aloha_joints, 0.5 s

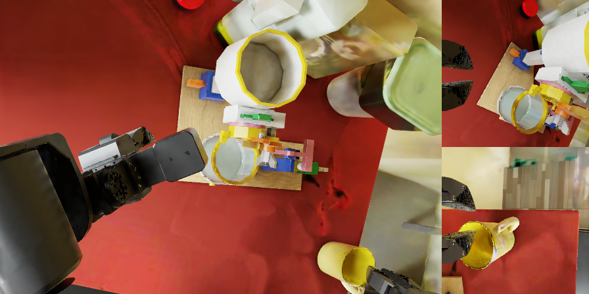R joints -26 -88 39 -127 50 -44 54, 333 -332 106, 27 1 -96, -5 100 -1, 29. L joints -32 61 -25 -128 74 75 2, 424 175 152, 37 -43 -82, -76 -65 0, 15. Camera 366 336 868, 12 -35 -93, 28 -89 37
[-0.559, 1.062, -0.439, -2.235, 1.299, 1.316, 0.036, 0.16, -0.462, -1.542, 0.689, -2.215, 0.864, -0.768, 0.945, 0.32]

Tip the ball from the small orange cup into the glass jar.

[-0.559, 1.062, -0.439, -2.235, 1.299, 1.316, 0.036, 0.17, -0.445, -1.489, 0.709, -2.183, 0.911, -0.769, 0.950, 0.00]
